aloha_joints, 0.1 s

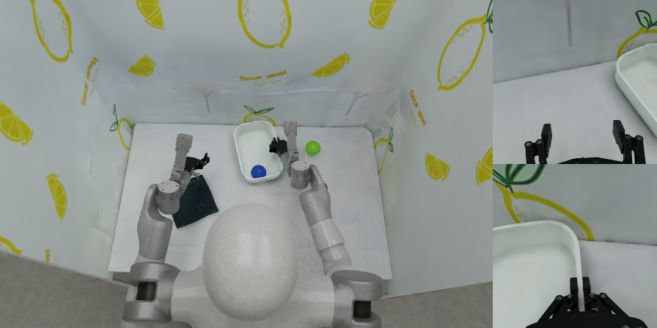R joints 19 7 -24 -76 25 32 -7, 604 -72 57, 79 28 -54, 25 -96 -12, 5. L joints 6 20 3 -125 -29 60 12, 469 217 183, 81 -12 -57, -14 -99 0, 71. Camera -43 8 1288, 40 2 -92, 5 -100 -1
[0.097, 0.343, 0.060, -2.176, -0.512, 1.045, 0.202, 1.00, 0.333, 0.125, -0.424, -1.322, 0.443, 0.566, -0.130, 0.07]

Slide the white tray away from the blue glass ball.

[0.097, 0.343, 0.060, -2.176, -0.512, 1.045, 0.202, 1.00, 0.236, 0.046, -0.391, -1.402, 0.431, 0.549, -0.297, 0.00]
